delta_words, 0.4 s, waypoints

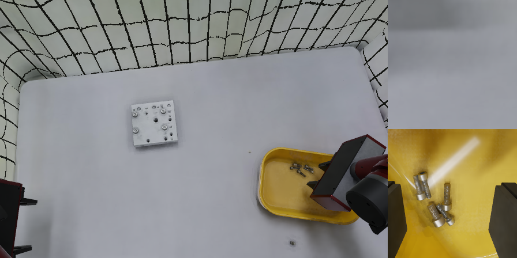R 322 646 87, -2 100 6, -60 4 -80, 44. L -322 589 -19, 0 100 0, -5 0 100, 78. Camera 720, 3 95 30, 100 -3 0

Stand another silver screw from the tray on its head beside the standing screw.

R right 1 down 3 away 1 tipnear 4 cw 3 tipright 1 open 1
